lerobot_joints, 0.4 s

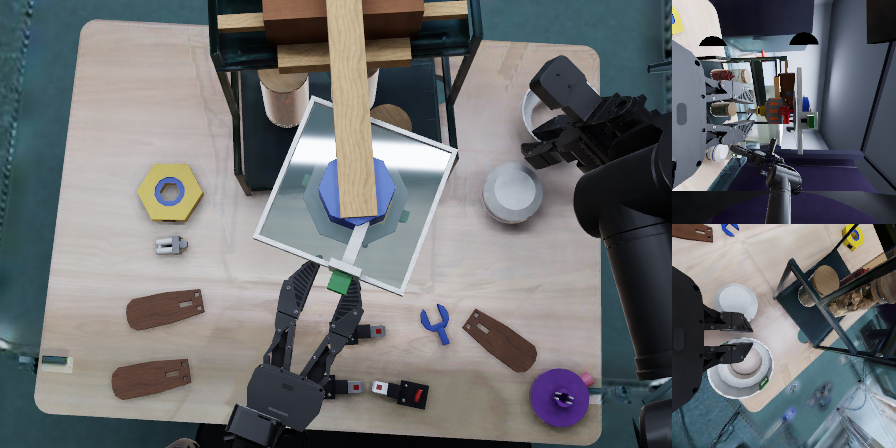R joints -25 -17 20 -75 34 47 68, 532 -213 62, 19 28 -94, 81 -58 -1, 21. L joints 32 39 -38 -121 0 -21 34, 300 64 277, 95 -30 0, -30 -95 0, 35. Camera 167 53 1206, 20 1 -98, 6 -100 0
{"right_j1.pos": -25.5, "right_j2.pos": -17.1, "right_j3.pos": 19.8, "right_j4.pos": -74.7, "right_j5.pos": 34.4, "right_j6.pos": 47.2, "right_j7.pos": 67.9, "right_grip.pos": 19, "left_j1.pos": 31.9, "left_j2.pos": 39.3, "left_j3.pos": -38.0, "left_j4.pos": -120.5, "left_j5.pos": 0.4, "left_j6.pos": -21.1, "left_j7.pos": 34.4, "left_grip.pos": 32}

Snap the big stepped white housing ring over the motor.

{"right_j1.pos": -26.1, "right_j2.pos": -18.2, "right_j3.pos": 21.4, "right_j4.pos": -74.6, "right_j5.pos": 31.9, "right_j6.pos": 47.8, "right_j7.pos": 66.7, "right_grip.pos": 8, "left_j1.pos": 31.9, "left_j2.pos": 39.3, "left_j3.pos": -38.0, "left_j4.pos": -120.5, "left_j5.pos": 0.4, "left_j6.pos": -21.1, "left_j7.pos": 34.4, "left_grip.pos": 31}
